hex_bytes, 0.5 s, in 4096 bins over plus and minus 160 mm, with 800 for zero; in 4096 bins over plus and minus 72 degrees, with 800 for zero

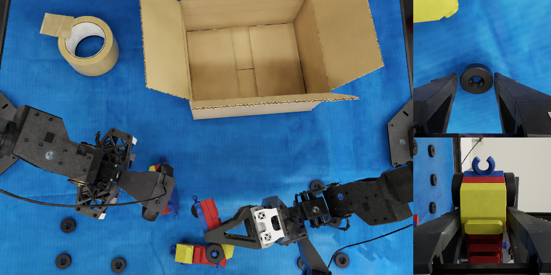R 24 549 -39, -96 3 -27, -3 -100 -1, 31. L -163 656 64, -4 100 1, -34 0 -94, 27. Camera 681, 2 98 21, 100 -2 0

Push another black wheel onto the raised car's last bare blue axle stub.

800800800800800800A38B058262947FE81F69EB95
